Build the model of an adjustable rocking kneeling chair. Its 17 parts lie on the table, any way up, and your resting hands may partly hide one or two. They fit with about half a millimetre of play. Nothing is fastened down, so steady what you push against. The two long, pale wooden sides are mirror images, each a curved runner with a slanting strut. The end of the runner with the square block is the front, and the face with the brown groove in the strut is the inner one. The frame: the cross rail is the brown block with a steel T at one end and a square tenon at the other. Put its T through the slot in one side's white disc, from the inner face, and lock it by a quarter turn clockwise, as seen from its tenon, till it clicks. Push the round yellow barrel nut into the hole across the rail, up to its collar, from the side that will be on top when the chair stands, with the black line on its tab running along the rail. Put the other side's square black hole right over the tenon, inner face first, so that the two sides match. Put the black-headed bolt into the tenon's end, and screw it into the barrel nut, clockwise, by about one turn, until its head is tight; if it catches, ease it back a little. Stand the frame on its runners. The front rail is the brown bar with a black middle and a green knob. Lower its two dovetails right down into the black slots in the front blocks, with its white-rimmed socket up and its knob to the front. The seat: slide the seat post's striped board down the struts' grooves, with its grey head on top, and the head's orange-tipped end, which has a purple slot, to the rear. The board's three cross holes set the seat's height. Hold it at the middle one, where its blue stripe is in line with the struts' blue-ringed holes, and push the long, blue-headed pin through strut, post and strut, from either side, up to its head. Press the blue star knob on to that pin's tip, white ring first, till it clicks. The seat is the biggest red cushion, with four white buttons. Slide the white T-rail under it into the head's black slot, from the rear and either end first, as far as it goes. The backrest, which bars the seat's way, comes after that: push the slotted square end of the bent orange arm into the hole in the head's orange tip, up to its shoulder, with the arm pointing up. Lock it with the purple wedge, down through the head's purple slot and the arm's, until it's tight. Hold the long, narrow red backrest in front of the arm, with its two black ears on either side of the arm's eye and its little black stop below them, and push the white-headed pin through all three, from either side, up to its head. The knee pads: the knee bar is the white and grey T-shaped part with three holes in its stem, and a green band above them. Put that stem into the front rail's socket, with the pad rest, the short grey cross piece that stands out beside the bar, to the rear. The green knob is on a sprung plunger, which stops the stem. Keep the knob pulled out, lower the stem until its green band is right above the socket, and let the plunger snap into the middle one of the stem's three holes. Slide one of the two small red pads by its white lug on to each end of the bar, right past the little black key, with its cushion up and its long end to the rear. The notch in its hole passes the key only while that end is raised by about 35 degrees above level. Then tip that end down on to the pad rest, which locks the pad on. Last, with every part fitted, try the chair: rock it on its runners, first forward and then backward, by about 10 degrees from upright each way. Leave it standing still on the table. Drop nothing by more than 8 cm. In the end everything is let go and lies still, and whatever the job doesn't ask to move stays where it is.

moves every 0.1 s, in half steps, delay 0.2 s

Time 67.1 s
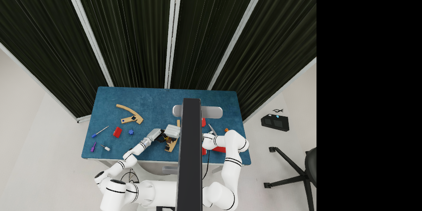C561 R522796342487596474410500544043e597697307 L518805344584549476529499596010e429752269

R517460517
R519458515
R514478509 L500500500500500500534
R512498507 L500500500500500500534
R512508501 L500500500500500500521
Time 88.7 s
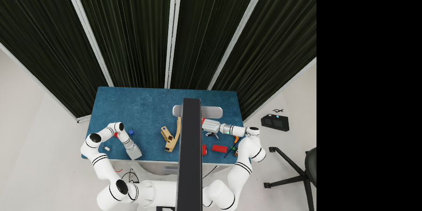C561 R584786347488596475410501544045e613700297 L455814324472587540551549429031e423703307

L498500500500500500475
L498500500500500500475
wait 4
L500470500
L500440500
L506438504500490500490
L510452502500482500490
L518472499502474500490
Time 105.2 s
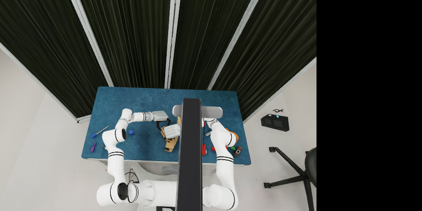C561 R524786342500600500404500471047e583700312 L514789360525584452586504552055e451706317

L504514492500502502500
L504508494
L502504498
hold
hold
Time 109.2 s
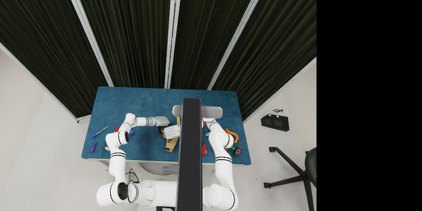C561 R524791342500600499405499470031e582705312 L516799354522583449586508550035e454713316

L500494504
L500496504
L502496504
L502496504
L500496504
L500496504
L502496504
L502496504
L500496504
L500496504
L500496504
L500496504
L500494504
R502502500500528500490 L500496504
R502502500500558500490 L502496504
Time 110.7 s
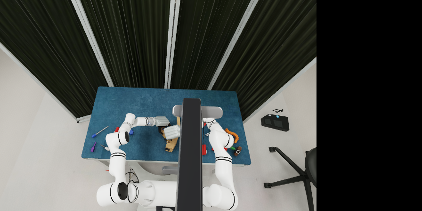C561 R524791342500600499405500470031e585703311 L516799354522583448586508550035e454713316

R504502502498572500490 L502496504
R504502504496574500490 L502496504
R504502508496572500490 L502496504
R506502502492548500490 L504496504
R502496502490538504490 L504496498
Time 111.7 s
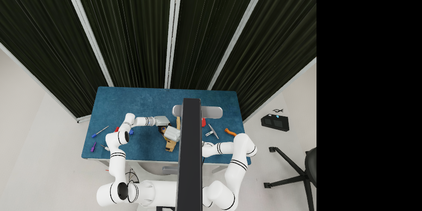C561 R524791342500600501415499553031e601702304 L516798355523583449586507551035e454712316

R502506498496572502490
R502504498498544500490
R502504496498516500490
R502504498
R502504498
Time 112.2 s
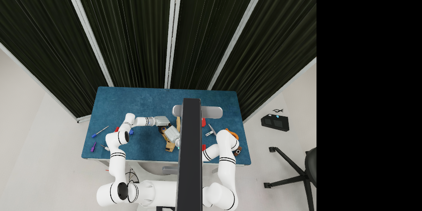C561 R524791342499600501439499579031e589706310 L517798355523583449586507551035e454712316

R502504498
R502504498
R502504498
R502504498
R502504498
R502504498
hold
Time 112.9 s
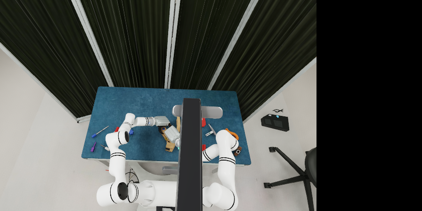C561 R524791342499600501439499580031e589707310 L517798355523583449586507551035e454712316

R502502498498500500524
R502502498498500500524
R502502498498500500518
R502498504502500500505
R500496504
R500496504
R500496504
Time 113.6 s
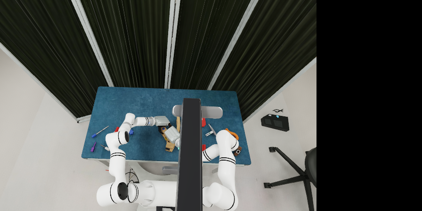C561 R524792341499600499439500580041e591706309 L516798355523583449586507551035e454712316

R500496504502472500500
R500496504502444500500
R511496512504432496500
R508494510506434496500
R512498509506458496500
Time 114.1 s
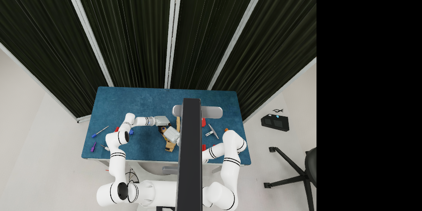C561 R523792340497600497418499557041e598702306 L516798355523583449586507551035e454712316

R500490508508468500500
R508498510506468496500
R511500519510456494500e455460530
R517506513510460492500e440450539
R506496506512442493500e420460544
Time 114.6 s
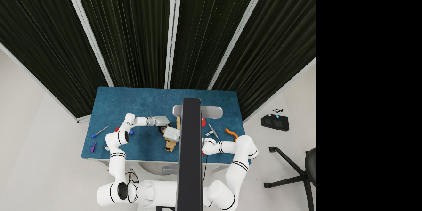C561 R524792341496600495405498532041e605701302 L516798355523583449586507551035e454712316

R500496500508430498500
R498496502508422500500
R496500492504424500500
R498498492504454498500
R498496490502480500500
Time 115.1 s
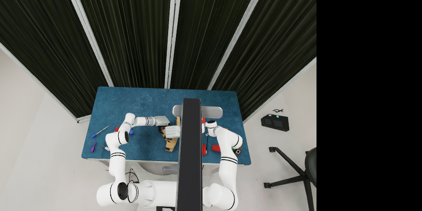C561 R525792343499600499402499479041e589700310 L516798355523583449586507551035e454712316

R500494498500494500460
R500496502500498500460
R502498498500498498476
R502498498502498498476
R502498498502498500476
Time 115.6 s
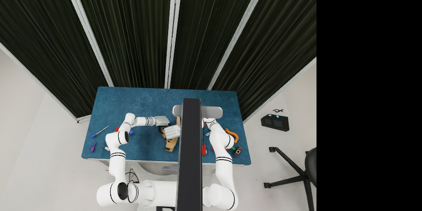C561 R525791342499600499404499471030e585704311 L516798355523583449586507551035e454712316

R502498500500526500490
R502500500500554500490
R504498500498570498490
R504498500498570498490
R504500504498568498490
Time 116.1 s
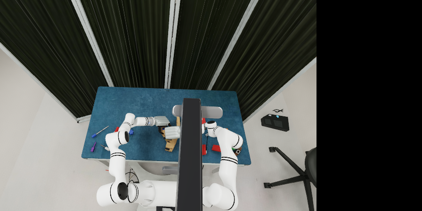C561 R524791342499600501400499506031e596700307 L516798355523583449586508551035e453712316

R506500500494544498490
R500492502492532504490 L504498496
R504500500498530500490
R496496494492548506490e454468534 L502500496
R506502498494544502490e438454547
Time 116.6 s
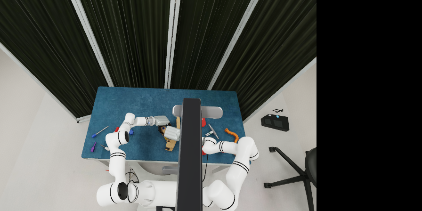C561 R524791342499600501408499539031e606703301 L516798355523583449586508551035e454712316

R510502502498556498490e422478550
R506500502500564498490
R502502502498570500490
R502502502500542500490
R502500500500514500490
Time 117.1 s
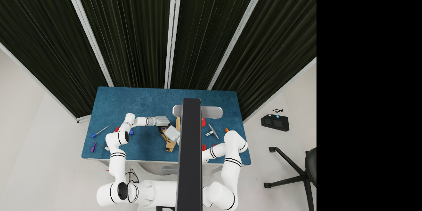C561 R524791342499600500435499576031e596703307 L517798355523583449586508551035e454712316

hold
hold
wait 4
R502500502500500498524
R502500502500500498524
R502500502502500500519
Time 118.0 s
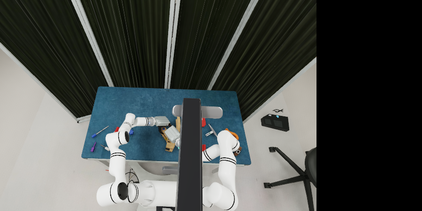C561 R524792342499600500439500580031e591707309 L517798354523583449586508550035e454712316

R500496504502498500505
R498496502
R498496502
R498496502
R498496502502472500500
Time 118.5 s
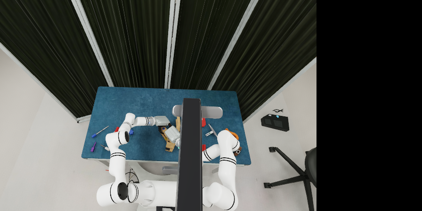C561 R525792342500600499439500579041e593706308 L517798355523583449586507551035e454712316

R498496502502444502500
R508498510502434498500
R508498508504434496500
R510500508506458496500
R502494508508468500500
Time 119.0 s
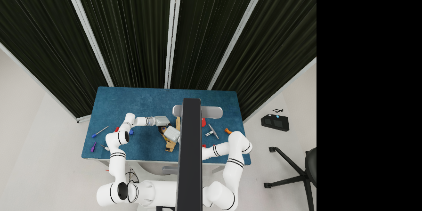C561 R523791341497600497413498549041e603700304 L517798355523583449586507551035e454712316

R510502508504468496500
R513504517510456494500e446448537
R519510511510456490500e430436547
R510500502510438492500e410450550
R504498500508428496500
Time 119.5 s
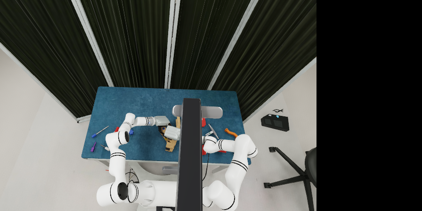C561 R524792342497600496403498525041e603702303 L517798355523583449586507551035e454712316

R500500500508424498500
R498504492504424500500
R498504490502454500500
R499506488502478498500
R500504494500494498460
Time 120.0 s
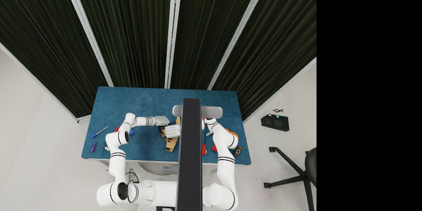C561 R525791343499600499404499473041e586703311 L517798355523583449586507551035e454712316

R500502500500498500460
R500502500500498500476
R502502498500498500476
R502500498500500500476
R500502500500528500490
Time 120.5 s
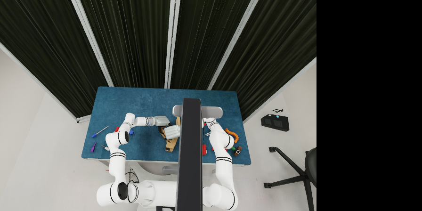C561 R525792342499600499404499470031e586705311 L516798355523583449586507551035e454712316

R502502500500556498490
R504500502498570498490
R504500502498572498490
R504502502496572498490
R500494510498556504490
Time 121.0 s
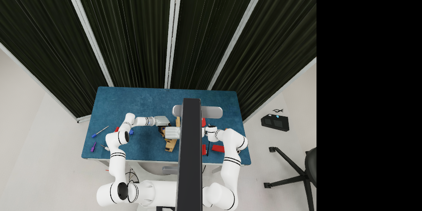C561 R524792342500600503402499517031e599699305 L516798356523583449586508551035e454712316

R502498498492542504490 L504500494
R506502492488528503490e483476515 L502500492
R500500494490542502490e438446551 L500500496
R506502502498534498490
R506502504498548500490
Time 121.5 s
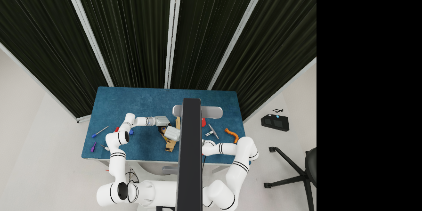C561 R524792342500600500411499545031e607705301 L516798355523583449586508551035e454712316

R504502504500560500490
R504504502500570500490
R504504502500542500490
R504502502500514500490
R504502504
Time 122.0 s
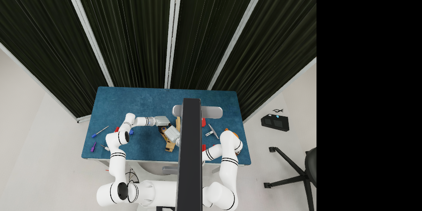C561 R524792342499600500438499579031e593706308 L517798355523583449586507550035e454713316

R504502504
R504502504
R504502504
R504502504
R504500504
R504500504500502498524
R504500502500502498524
R504500502502502500519
R498498502502500500505
hold
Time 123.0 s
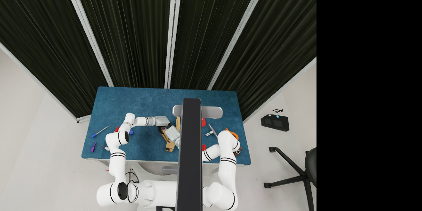C561 R525792342500600500440500580041e591708309 L516798355523583449586507551035e454713316

hold
hold
R496498500500470502500
R498498500500442502500
R514500507504434496500
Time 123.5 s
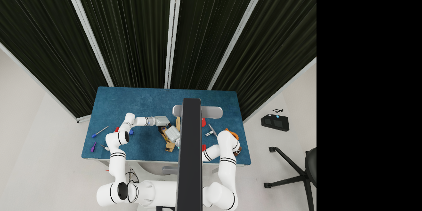C561 R523792341498600499434499575041e594707307 L516798355523583449586507551035e454713316

R508498506504434498500
R510502504504458496500
R508496508506468498500
R512504505502468496500
R513504515510454494500e442444543
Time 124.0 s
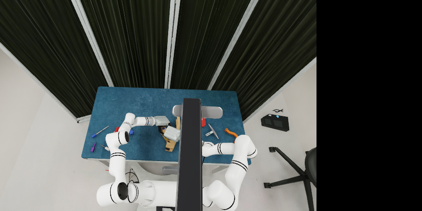C561 R523791341495600496408497539041e605701302 L516798355523583449586507551035e454713316

R518510507510454490500e426432552
R510502498510438492500e410450550
R504500498506430496500
R502500498506424498500
R500502492504424498500
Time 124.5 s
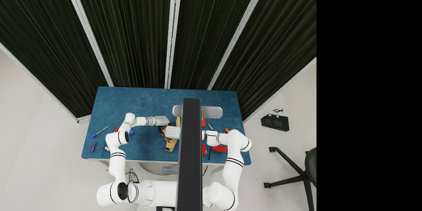C561 R525792343499600498400499503041e596698307 L516798355523583449586507551035e454713316

R497504488502454498500
R495504486500480500500
R498502492500496500460
R502502500500500500460
R502500498500500498476
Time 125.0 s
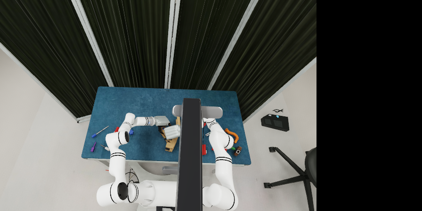C561 R525792342499600500404499470031e583707311 L516798355523583449586508551035e454713316

R502500500500500498475
R502500500500498500475
R502500500500526500490
R502502498500556500490
R506498500498572498490
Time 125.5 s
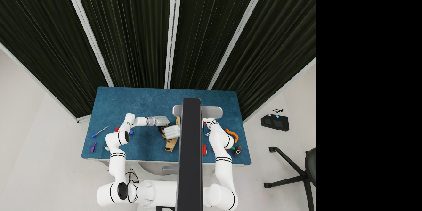C561 R524792342499600500403499475031e587705310 L516798355523583449586508551035e454713316

R506500500496574498490
R506500500494572498490
R500494510498556504490 L504498498
R504496498492542504490 L504500494
R506502490488530505490e488484511 L502500492
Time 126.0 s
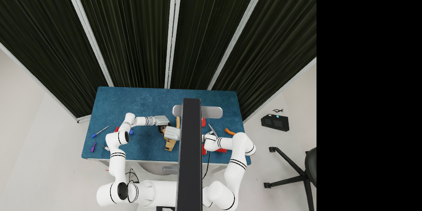C561 R524792343501600505405499530031e605700303 L516798356523583450585507552035e454712316

R500502490490542504490e442452547 L502502492
R504502500498534498490
R506502500496546500490
R502502500500560500490
R502502500498570500490
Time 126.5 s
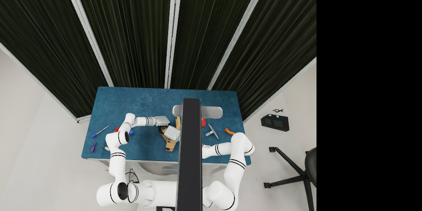C561 R525792342500600500418500558031e601702304 L517798355523583449586507551035e454713316

R502502500498542500490
R502502500500514500490
hold
hold
hold
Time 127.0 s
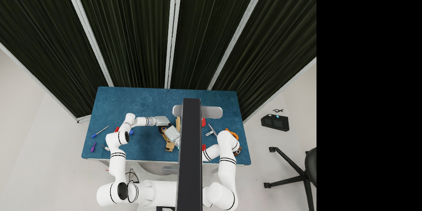C561 R524792342499600500439500580031e591708309 L517798355523583449586507551035e454713316

hold
R502500500500500500524
R502500500500500500524
R502500500500500500518
R498498502500500500505
hold
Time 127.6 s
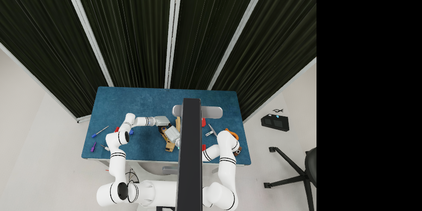C561 R525793342500600499440500580041e591708309 L517798355523583449586507551035e454713316

R498496502
R496496502
R496496502502470502500
R496496502502442502500
R510498506502432498500
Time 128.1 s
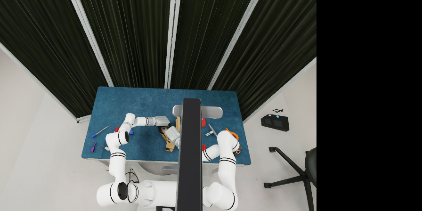C561 R523793341498600499434499575041e594707307 L517798355523583449586507551035e454713316

R506498502502434498500
R512502503504458494500
R502496506506468498500
R508502504502468498500
R513504513510454494500e442446541
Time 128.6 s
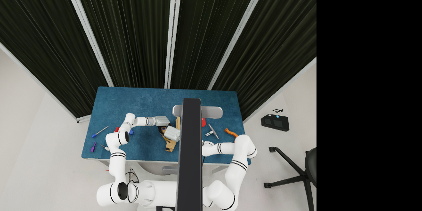C561 R523792341496600497408498540041e606701302 L517798355523583449586507551035e454713316

R516508505510456490500e430436549
R508500498510438492500e414454548
R502498498506430498500
R500500498506424498500
R496504490502426498500
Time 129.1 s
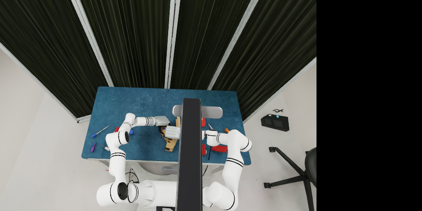C561 R526792344499600498400499502041e596699307 L517798355523583449586507551035e454713316

R496504490502454500500
R497504488502480500500
R500502492500496500460
R500500500500500500460
R500500502500500498476
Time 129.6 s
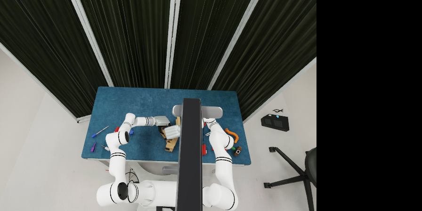C561 R525792342499600500405499470031e583708311 L517798355523583449586508551035e454713316

R500500502500500498476
R500500500500500500476
R500500500500520500490
R500500500500540500490
R502500502498550498490
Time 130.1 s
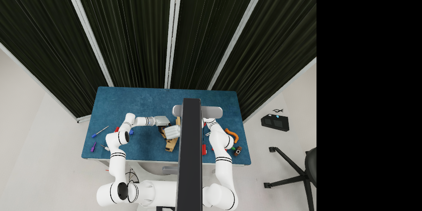C561 R525793342499600500403499475031e585706311 L516798355523583449586508551035e454713316

R502500502498550498490
R500500500500500500490
R500500500500500500490
hold
R500500498498508500490
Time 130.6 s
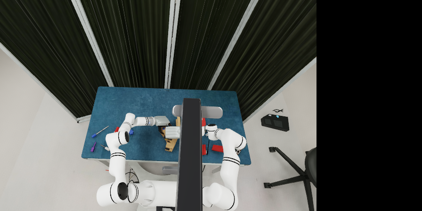C561 R525793343499600501400499496031e594698308 L516798355523583449586507551035e454713316

hold
hold
R500500500500514500490
R500500500500528500490
R500500500498536500490
R500500500498536500490
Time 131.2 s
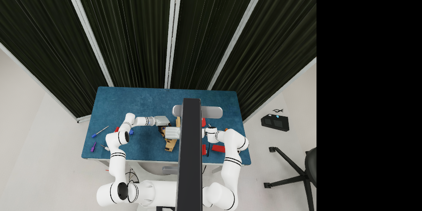C561 R525793342499600502401499511031e598698306 L516798355523583449586508551035e454713316

R500500500496522500490
R502500498494510500490
hold
hold
hold
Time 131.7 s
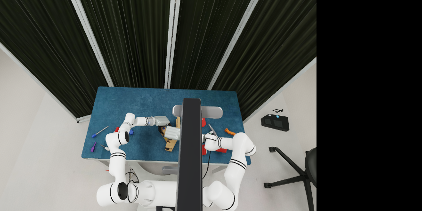C561 R525793342499600501403499524031e606701302 L516798355523583449586507551035e454713316

hold
R500500500500514500490
R502502504500526500490
R500500498494522502490
R494496494492520506490
R500500498496518502490
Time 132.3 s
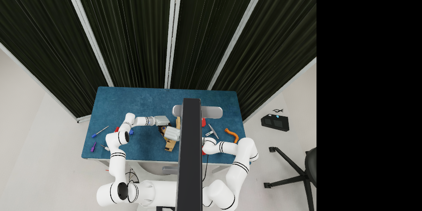C561 R525792343500600502406500534031e610706298 L517798355523583449586507551035e454713316

R502502500494530504490
R500500500498520502490
R502500500498508500490
hold
hold
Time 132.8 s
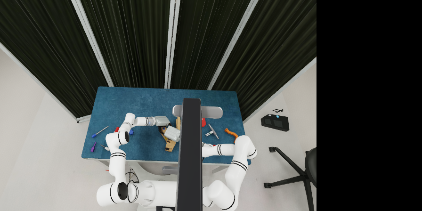C561 R525792342499600501411499546031e607704301 L517798355523583449586507551035e454713316

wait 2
R500502502500516500490
R500502502500532500490
R500500500500500500490
R500500500500500500490
hold
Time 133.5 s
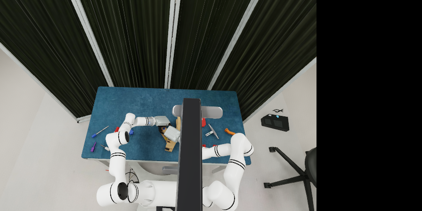C561 R524793342498600500416499554031e604703303 L517798355523583449586507551035e454713316

R500500500500506500490
hold
hold
R500500502500502500527 L498500502502500502534
R500500502500502500527 L498500502502500502534
R500500502500500500521 L498500502500500500523
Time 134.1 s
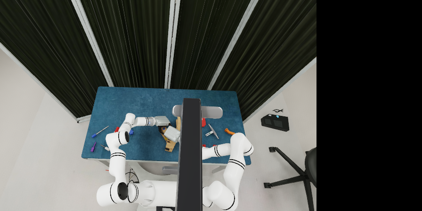C561 R524793342500600501416500554031e604702303 L517798355523583449586507551036e454712316

R498498500500498500506 L500498500500500500506
hold
R498498504
R496498504 L502496504
R496496502 L504498502
